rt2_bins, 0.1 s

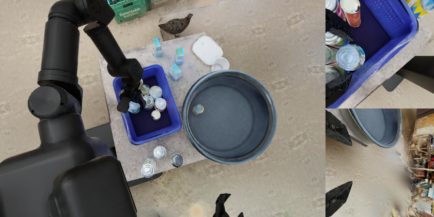R 482 -348 205, 78 19 -59, 25 -97 1, 95. L 121 265 73, -22 -26 -94, -77 64 0, 86. Camera 239 81 1113, 4 11 -99, 95 -30 1

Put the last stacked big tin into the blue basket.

0 128 128 128 128 128 128 0 128 128 136 128 128 128 25
